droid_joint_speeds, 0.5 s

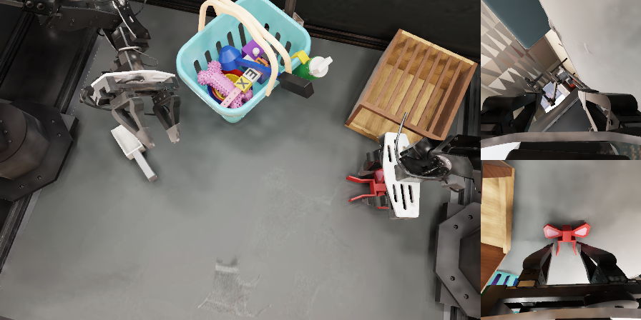R joints -26 -7 57 13 31 128, 88 -227 17, -5 21 -98, -97 -25 -1, 55. L joints 47 5 42 -70 84 -93, 45 144 167, -78 -56 -28, 55 -40 -74, 59. Camera -115 -29 700, 28 8 -96, 24 -97 -1

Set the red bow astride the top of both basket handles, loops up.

[0.00, 0.01, 0.00, 0.00, 0.00, 0.00, 0.78, 0.00, 0.00, 0.00, 0.00, 0.00, 0.00, 0.16]
